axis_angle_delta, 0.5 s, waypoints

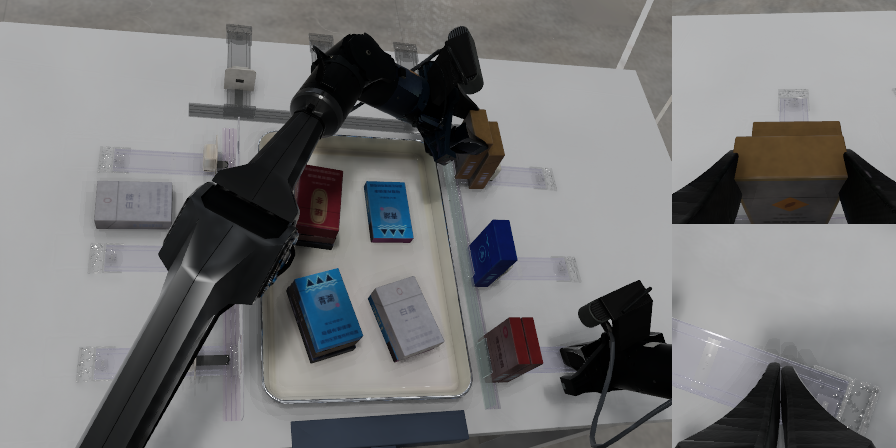R 173 -278 17, 37 11 -92, 35 -94 3, 0. L 456 -160 102, -1 -89 -45, -100 1 0, 49. Camera -8 199 719, 45 -23 -87, -9 -97 21

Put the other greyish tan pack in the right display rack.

right position: -1.0 0.3 -0.5; rotation: 0.23 0.95 0.21 2.1
left position: -0.4 -0.3 -1.5; rotation: 1.00 -0.08 -0.04 2.5; gripper: 4.5
